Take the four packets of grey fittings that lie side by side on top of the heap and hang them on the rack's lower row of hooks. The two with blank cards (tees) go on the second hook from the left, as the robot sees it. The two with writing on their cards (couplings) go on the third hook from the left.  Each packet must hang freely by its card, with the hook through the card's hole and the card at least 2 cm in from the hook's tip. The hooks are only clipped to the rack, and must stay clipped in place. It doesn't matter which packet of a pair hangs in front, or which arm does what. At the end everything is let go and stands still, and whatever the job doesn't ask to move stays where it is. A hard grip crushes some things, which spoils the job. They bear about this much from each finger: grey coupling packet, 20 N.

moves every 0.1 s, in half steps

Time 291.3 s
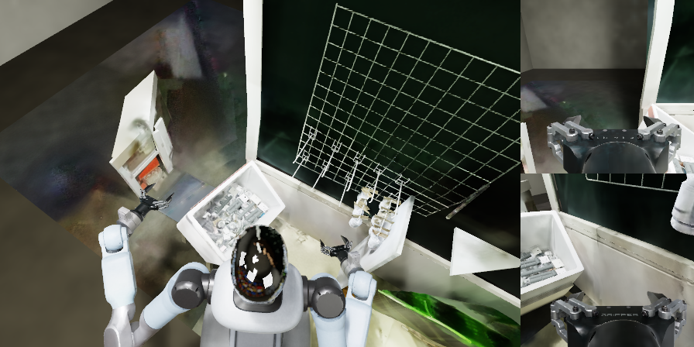C560 R586817345490559580599498514104e564777203 L395773396540531586591500458104e386776245

L523512499499500502460
L549522497497502501460
L566534494495504502463
L566538494494504503482e497484485
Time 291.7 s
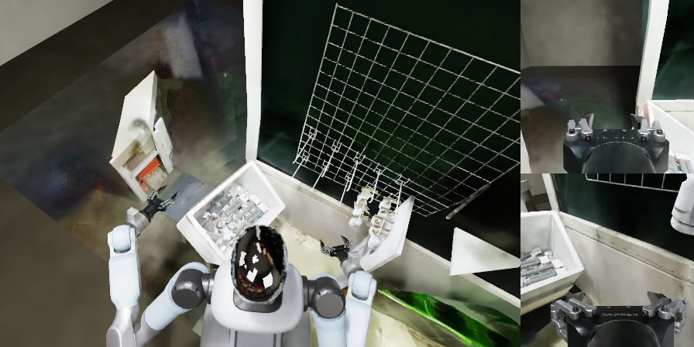C560 R586817345490559580599498514104e564777203 L404778396540534585591500458062e387776243

L568538495492504503493e490478485
L568542495491506504500
L568542495491506504500
L565542496491506504500
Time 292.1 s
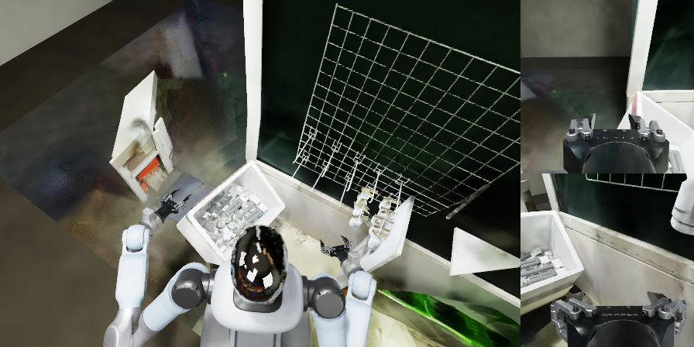C560 R586817345490559580599498514104e564777203 L417786395541540582589500455058e385773242

L565540496491506504500e476474508
L564540500491506504500e467468514
L565546496490508506500
L564546498488508505500
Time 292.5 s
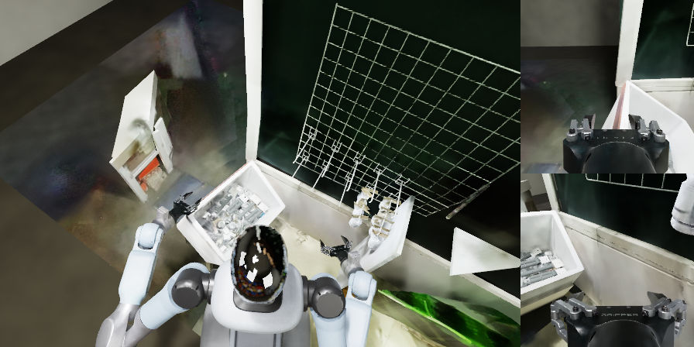C560 R586817345490559580599498514104e564777203 L429795395543547577588500452058e380769245

L564544500490506506500
L563540501490506506500e465472540
L564542500490506506500e456464549
L562546499489508508500
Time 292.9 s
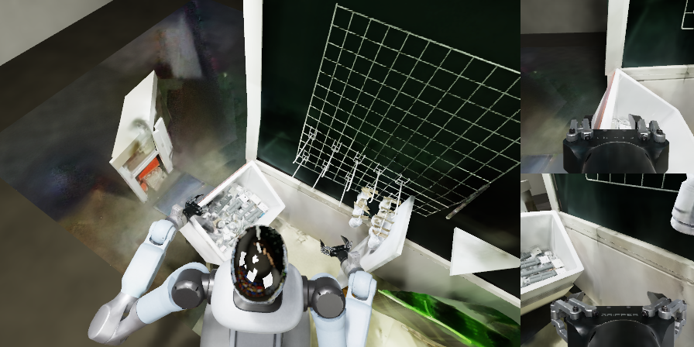C560 R586817345490559580599498514104e564777203 L440805395543555572586500449058e374765254

L564546498488508505500
L560544502490506506500
L559544504489506508500e467470580
L559544504489506508500e467466589
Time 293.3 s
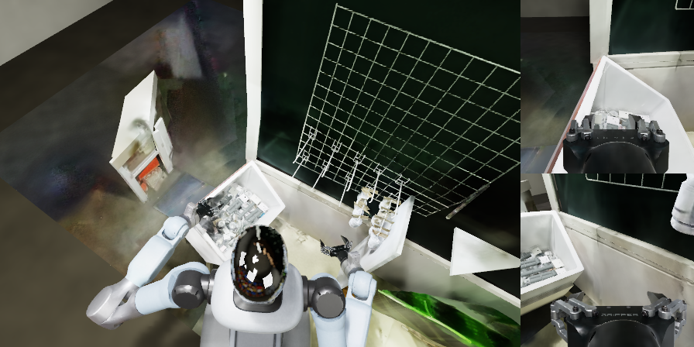C560 R586817345490559580599498514104e564777203 L453814396542562566584500446058e370764267

L554548504488508510500
L557550503487506507500
L555544511490504506500e514534568
L556546509489506508500e516530572
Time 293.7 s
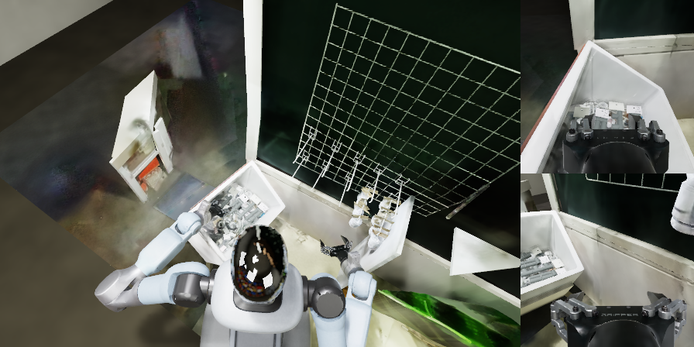C560 R586817345490559580599498514104e564777203 L464825396541570558582500442058e371767282

L552548509488506510500
L554546513489506508500
L551548511490506511500e506482600
L546550511490506511500
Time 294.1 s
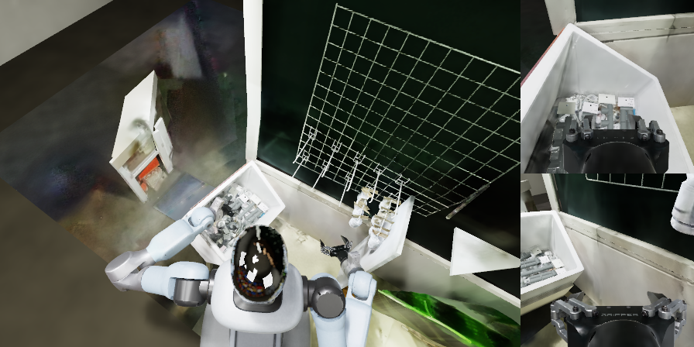C560 R586817345490559580599498514104e564777203 L475835397539578550579499439058e373768299

L546550511490506511500
L547554514488504510500e527486598
L546554515488504510500
L541552517490506511500
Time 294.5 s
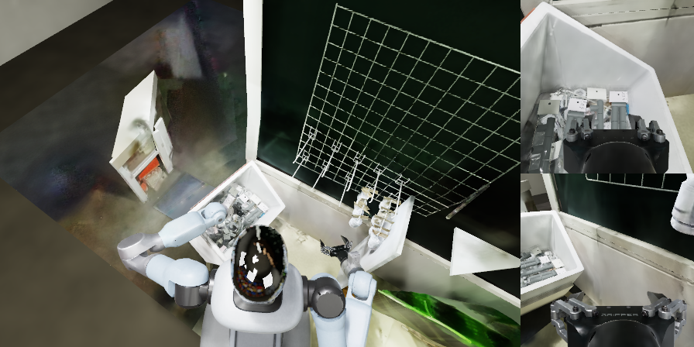C560 R586817345490559580599498514104e564777203 L485846399535584541577499437058e379767317

L540556514490504511500e544490584
L536558517489504512500e548490580
L532554517492504511500
L518534514496502507500
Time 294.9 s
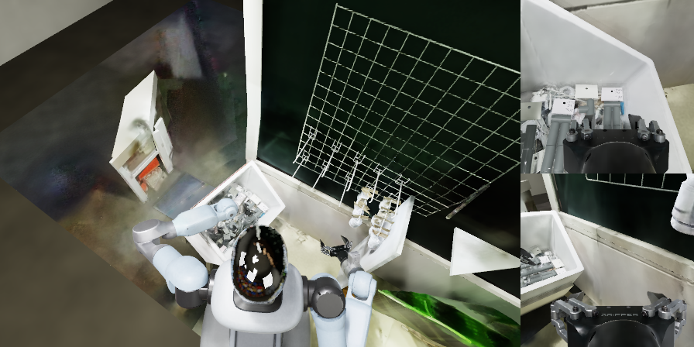C560 R586817345490559580599498514104e564777203 L493856401531589535576499434058e388767331

L510532507495500504500e522488535
L509532509e522484536
L508530511498502504500
L505526507
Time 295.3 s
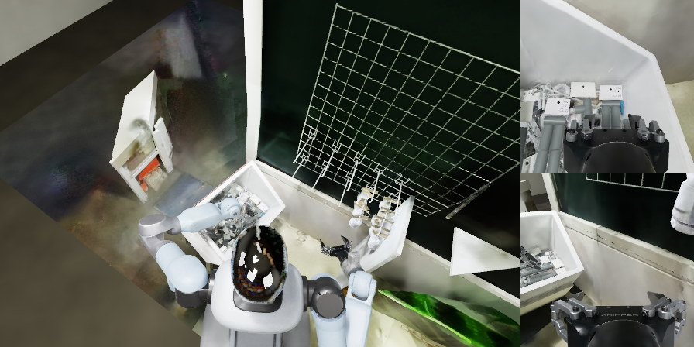C560 R586817345490559580599498514104e564777203 L495862402530590532575499434058e392765337

L506520506498500504500
L504518505e515476531
L505516503e515468535
L498514508500502504500
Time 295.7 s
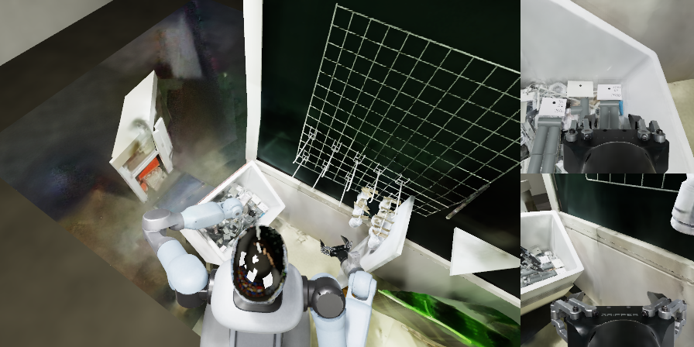C560 R586817345490559580599498514104e564777203 L496866402529591531575499434058e395762341

L502514505
L504514502
L502508501e509478521
L500504500e508478520
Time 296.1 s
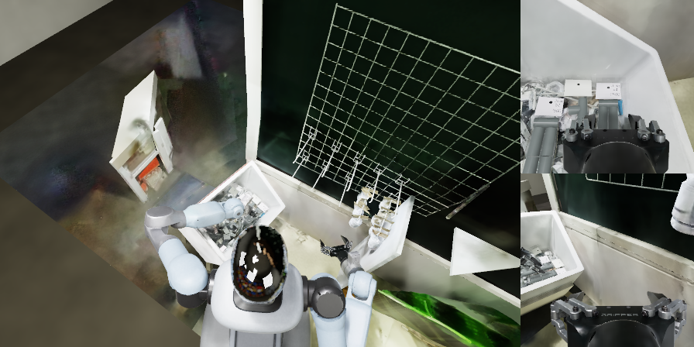C560 R586817345490559580599498514104e564777203 L497868402528591530575498434058e397761343

L495500504
L498500504
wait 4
L499506502
L499512502
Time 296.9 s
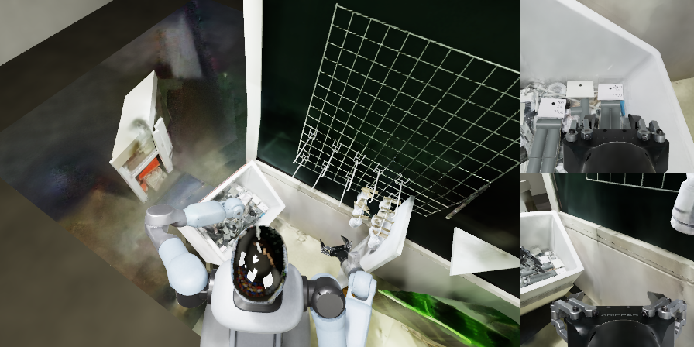C560 R586817345490559580599498514104e564777203 L497868403528591531575500434058e398760345

L500516500497500501500e511484517
L499518497e514480521
L496510503
L497510501
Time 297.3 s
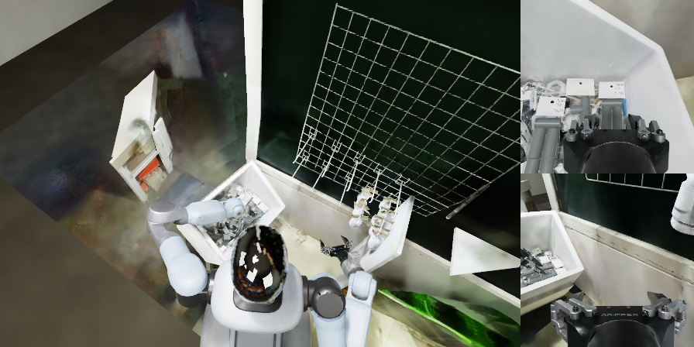C560 R586817345490559580599498514104e564777203 L496871404527591530575499434058e400757347

L501514498
L501516498e512486515
L499520497e514484516
L497510501
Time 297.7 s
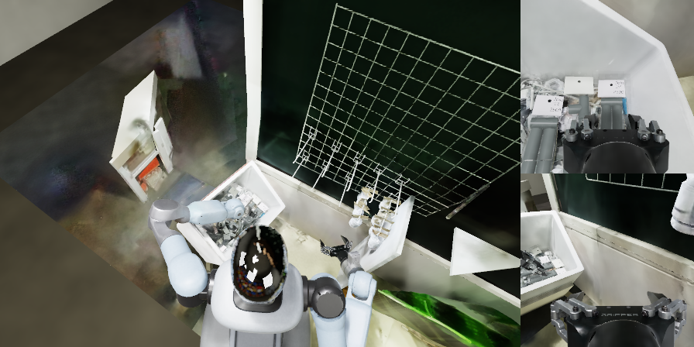C560 R586817345490559580599498514104e564777203 L497874404528591530575499434058e402756349

L500510500
L503514499
L504516497e512494511
L500518496e512492511
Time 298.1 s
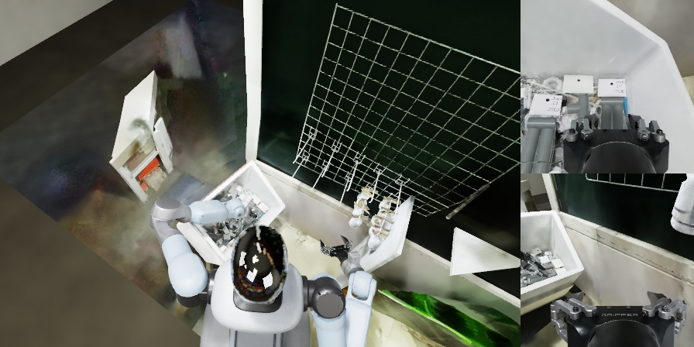C560 R586817345490559580599498514104e564777203 L497876404528591530575499434058e403756350

L500512500
L500512500
L503514499
L503518495
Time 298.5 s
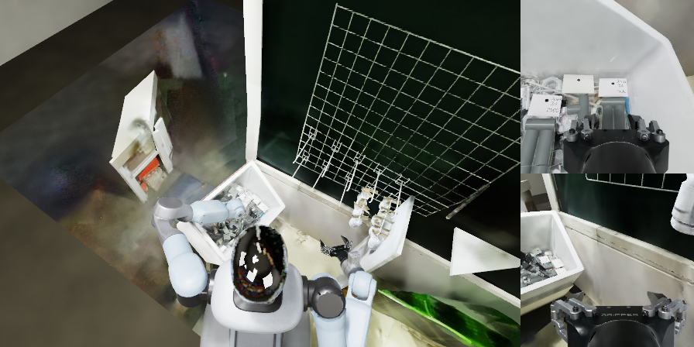C560 R586817345490559580599498514104e564777203 L497878405528591530575499434058e405756351

L503518495
L500514496
L500508496e506494506
L500504496e503492506
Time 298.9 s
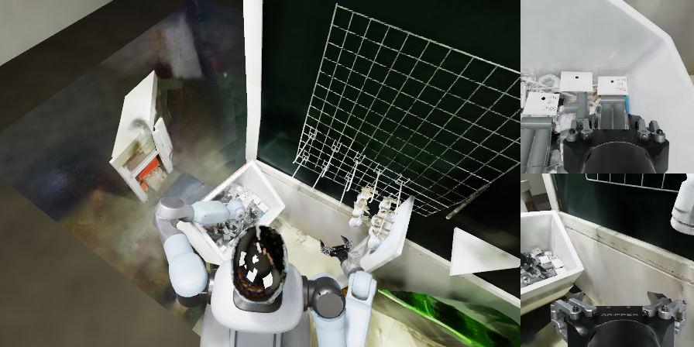C560 R586817345490559580599498514104e564777203 L497880404528591530575499434058e406757352

hold
hold
hold
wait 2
L500500500498500499495
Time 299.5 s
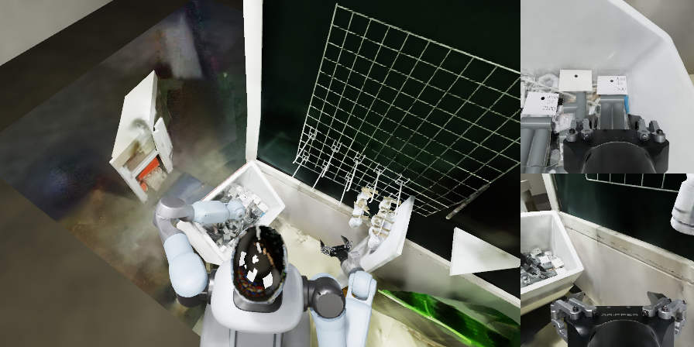C560 R586817345490559580599498514104e564777203 L497881404528591530575499434057e406756352

L500500500498500499495
L499500502500500500490
L500500500500500500490
L500500500500500500490
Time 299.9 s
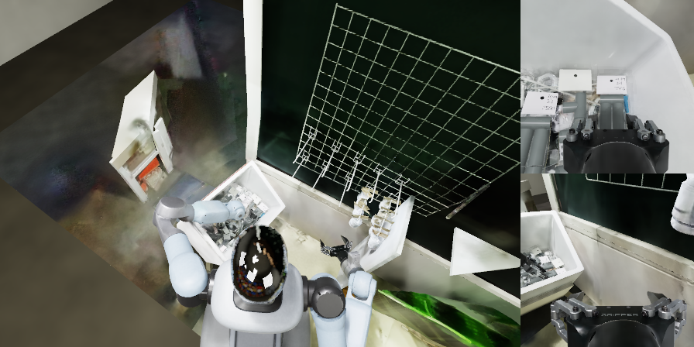C560 R586817345490559580599498514104e564777203 L497881404528591529575498434046e406756352

L500500500500500500490
L500500500500500500490
L500500500500500500490
L500500500500500500495
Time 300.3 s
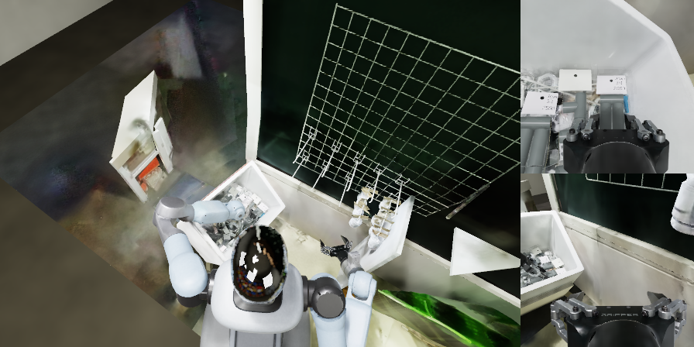C560 R586817345490559580599498514104e564777203 L497881404528591529575498434042e406756352

L500500500500500500495
L500500500500500500495
L500500500500500500505
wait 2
L503476499503500499500
L505454498504502497500
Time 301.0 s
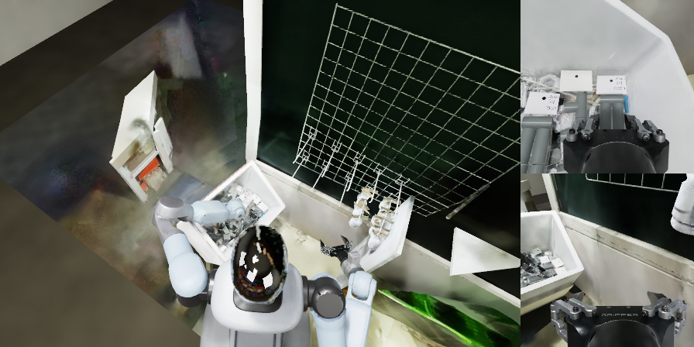C560 R586817345490559580599498514104e564777203 L497878404528591530575499434042e405755352

L526422489513506493500
L542400481523508490500
L558400463528512485500
L563406458530514482500
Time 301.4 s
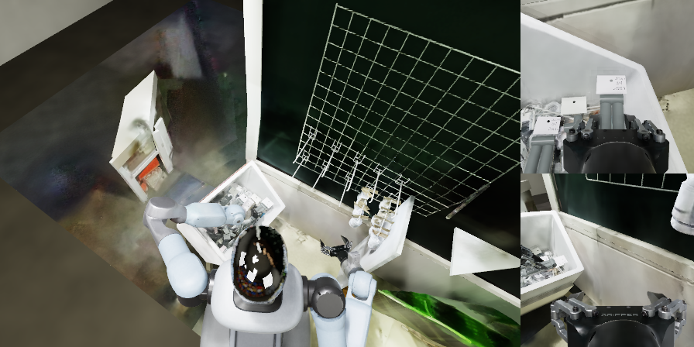C560 R586817345490559580599498514104e564777203 L505859401537582544571506430042e399751349

L561418453530514482500e472516472
L557424453531514485500e476526472
L557428448529512484500
L557428451530512482500
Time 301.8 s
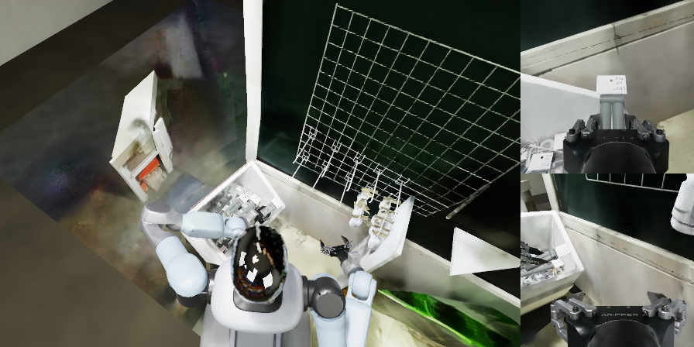C560 R586817345490559580599498514104e564777203 L517842394550564558566516426042e395754345

L556432450529512484500
L551436450529512484500
L556432450530512482500e505536487
L554438449529510484500e508542484
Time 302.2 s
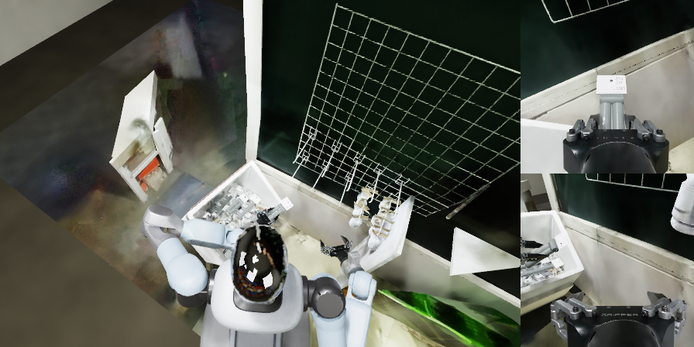C560 R586817345490559580599498514104e564777203 L528826386561542567562527426042e396759344

L556434450527510483500
L557428453528512481500
L554428454530510482500
L555432452529510484500
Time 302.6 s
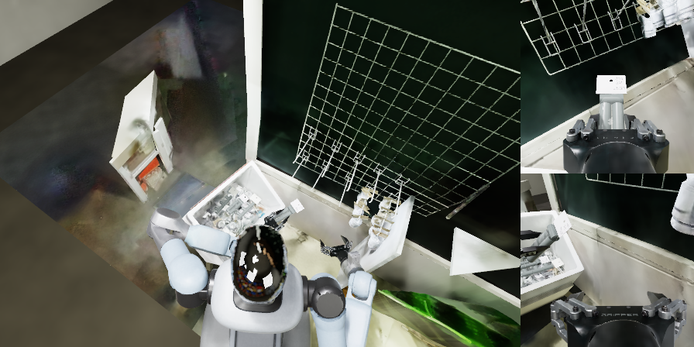C560 R586817345490559580599498514104e564777203 L539810378570518569561535429042e401765344

L557428451529510484500e529542493
L556426455532510483500e530544491
L556422457530508482500
L560420459529506484500
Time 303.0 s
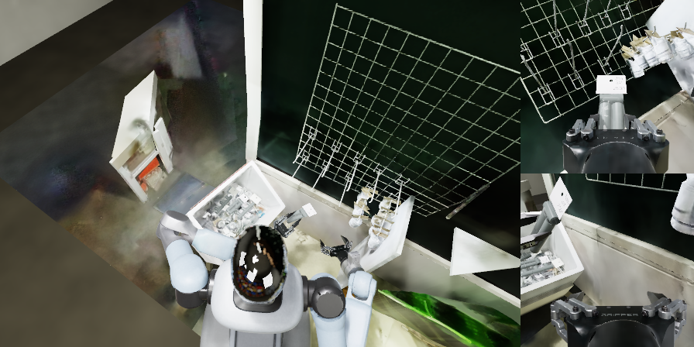C560 R586817345490559580599498514104e564777203 L551793368576493565561544434042e408772344

L564418459526506484500
L567418463524506485500e554532504
L558436476516504491500e544528498
L545458488506502497500
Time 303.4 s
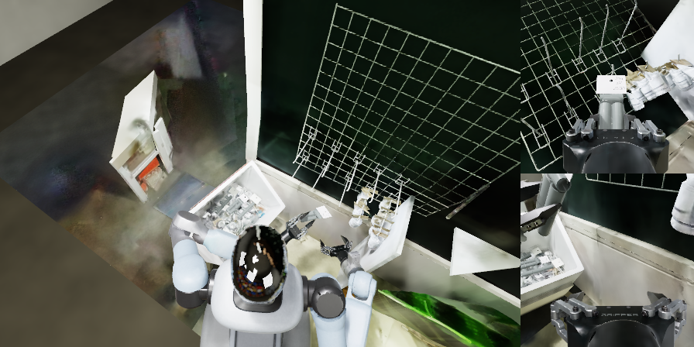C560 R586817345490559580599498514104e564777203 L563778362577478560562549438042e418777346

L523478494
L508490497
hold
hold
L523476499
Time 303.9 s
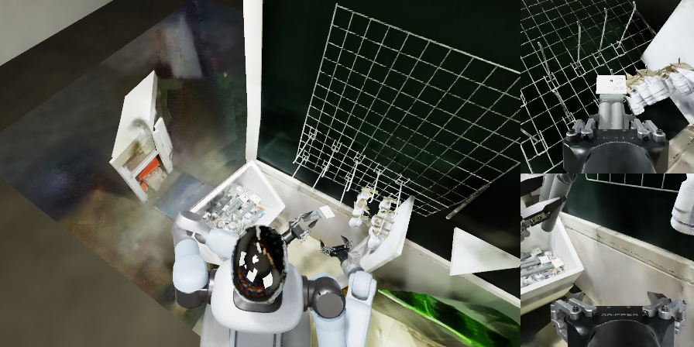C560 R586817345490559580599498514104e564777203 L566776361577478560562549439042e421777346

L546454499
L545448501
L536464505e530512500
L520486509e514514494
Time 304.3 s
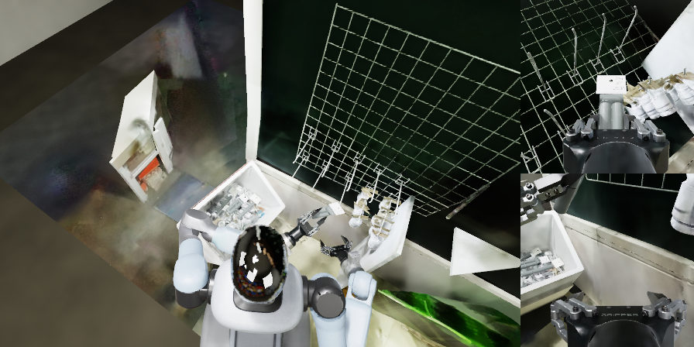C560 R586817345490559580599498514104e564777203 L574768362577477559562549438042e428778348

L509500509
L503510511
L506508510
L506508510
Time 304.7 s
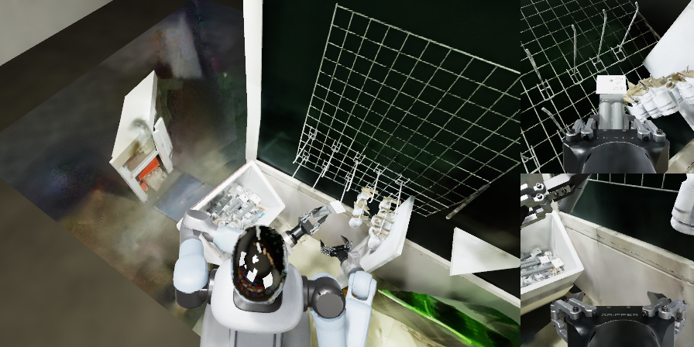C560 R586817345490559580599498514104e564777203 L575769364577477560562549439042e428779348

L506510510
L505510507
L503506504e500512491
Le498512490
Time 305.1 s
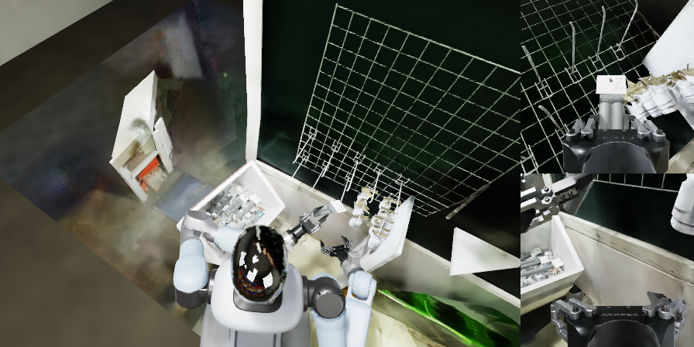C560 R586817345490559580599498514104e564777203 L576770365577477559562549438042e429779347

hold
hold
hold
L501508507501498498500
L505512512
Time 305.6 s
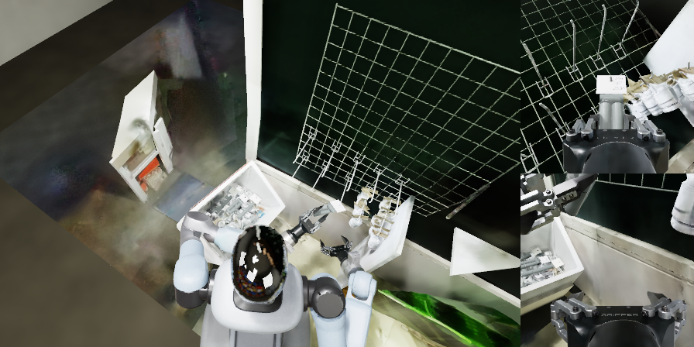C560 R586817345490559580599498514104e564777203 L576771366577477560563549439042e429780346

L509512516500498496500
L513508518
L520510531499498493500
L526508541500496491500e526526484
